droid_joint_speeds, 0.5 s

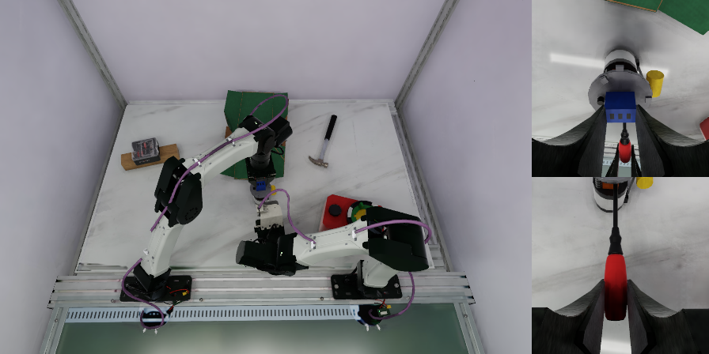R joints 83 91 46 -22 58 60, 161 -25 77, 86 11 -50, 16 -99 6, 23. L joints -45 126 116 -74 -9 -53, 306 2 112, 19 5 -98, 15 -99 -2, 30. Camera -184 -6 960, 51 -1 -86, -1 -100 0

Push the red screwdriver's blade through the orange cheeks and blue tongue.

[-0.04, 0.01, -0.01, 0.08, -0.01, -0.07, 1.00, 0.00, 0.00, 0.00, 0.00, 0.01, -0.01, 1.00]
